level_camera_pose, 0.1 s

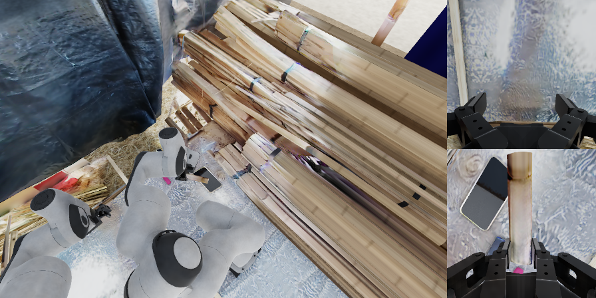R -185 983 431, 5 100 -8, -25 -6 -97, 25. L -523 944 197, 0 100 0, -72 0 -69, 85. Camera 1156, 0 86 51, 100 0 0
R454746358505600492475494403025 L369736299500600500428500431085

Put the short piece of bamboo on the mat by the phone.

R449763352507600494445499417000
